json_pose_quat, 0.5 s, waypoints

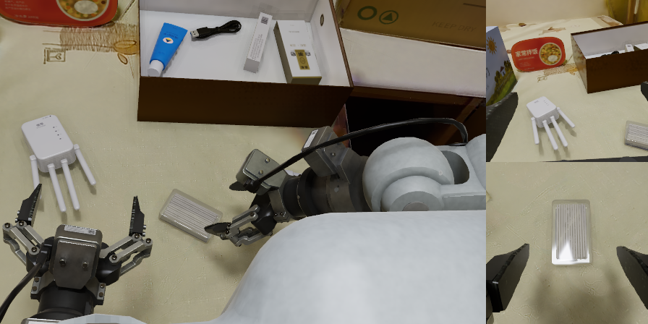R 343 37 79, 31 48 -82, 85 -53 0, 77. L 305 217 210, 96 -13 -25, -14 -99 -2, 100. Camera -24 208 829, 49 -24 -84, -12 -97 20
{"right": {"position": [0.343, 0.037, 0.079], "rotation": [0.144, -0.834, -0.462, -0.264], "gripper": 0.077}, "left": {"position": [0.305, 0.217, 0.210], "rotation": [0.034, 0.787, -0.062, 0.613], "gripper": 0.100}}

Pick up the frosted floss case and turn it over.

{"right": {"position": [0.364, 0.068, 0.018], "rotation": [0.147, -0.830, -0.470, -0.262]}}
